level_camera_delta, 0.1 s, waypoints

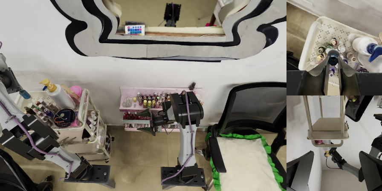R -21 851 376, -94 35 -3, 3 -1 -100, 86. L -561 572 415, -28 72 63, 92 1 40, 16. Camera 950, 0 83 55, 100 0 0

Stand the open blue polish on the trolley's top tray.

R500500500500500500501 L483504534500505499484
